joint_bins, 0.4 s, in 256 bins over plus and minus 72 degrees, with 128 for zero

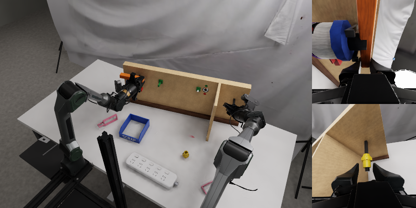R joints -21 122 -99 54 44 -38, 561 -218 177, 60 52 -61, 22 -84 -50, 39. L joints -10 101 -43 -14 -52 -82, 472 249 232, 100 -1 -2, 2 0 100, 22. Camera -314 -331 1018, 60 38 -70, 53 -85 0

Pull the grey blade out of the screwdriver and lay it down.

124 115 141 128 130 126 101 124 122 137 123 124 130 0
